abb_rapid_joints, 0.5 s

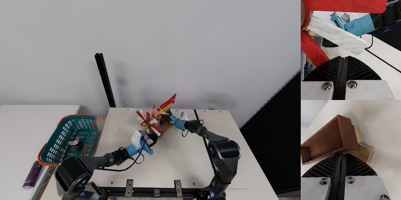R joints 6 106 -60 74 21 -27, 459 -136 59, 59 43 -69, -28 -69 -67, 0. L joints -38 88 -25 23 -51 -30, 281 -17 156, 57 -81 -15, -75 -59 31, 0. Camera -87 36 853, 70 -2 -71, 1 -100 3
T_ROB_R: MoveAbsJ [6.5,105.7,-60.4,74.3,20.8,-26.5], vmax, fine, tool0;
T_ROB_R: g_MoveTo 0.0;
T_ROB_L: MoveAbsJ [-37.8,87.6,-24.7,23.0,-50.9,-30.2], vmax, fine, tool0;
T_ROB_L: g_MoveTo 0.0;

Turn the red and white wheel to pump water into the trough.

T_ROB_R: MoveAbsJ [3.8,113.9,-73.5,59.1,24.9,-29.8], vmax, fine, tool0;
